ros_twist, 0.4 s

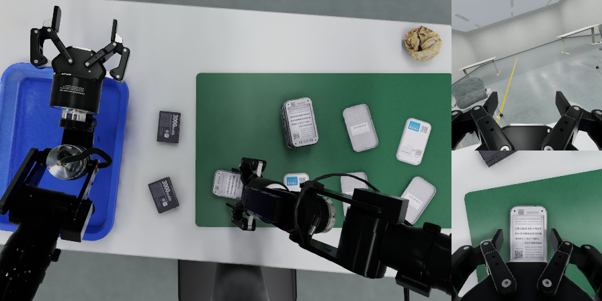R 233 18 24, 5 42 -91, 99 -13 -1, 75. L 536 282 193, 100 -8 -2, -8 -95 -30, 87. Camera 307 31 695, 1 1 -100, 4 -100 -1

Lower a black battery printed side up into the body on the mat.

right_twist: {linear: {x: 0.000, y: -0.002, z: 0.056}, angular: {x: 0.00, y: 0.00, z: 0.00}}
right_gripper: {position: 0.074}
left_twist: {linear: {x: 0.000, y: 0.000, z: 0.000}, angular: {x: 0.00, y: 0.00, z: 0.00}}
left_gripper: {position: 0.087}
